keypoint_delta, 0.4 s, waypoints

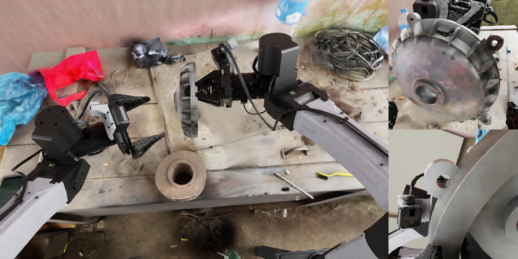R -7 420 286, -99 17 1, 16 94 29, 14. L -97 457 240, 90 7 42, 41 14 -90, 94. Camera 704, 0 91 42, 100 0 0

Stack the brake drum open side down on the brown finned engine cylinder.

R503476491503489481493460478 L501499499499501502497503502
